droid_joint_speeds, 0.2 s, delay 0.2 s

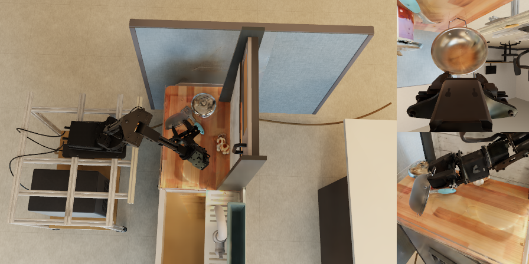R joints -16 24 18 39 109 29, 238 40 117, -54 78 -32, -82 -58 0, 35. Camera 333 -344 1420, -2 28 -96, 100 10 0

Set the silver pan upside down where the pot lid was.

[-0.08, 0.21, -0.15, -0.22, -0.39, -0.09, 0.33]
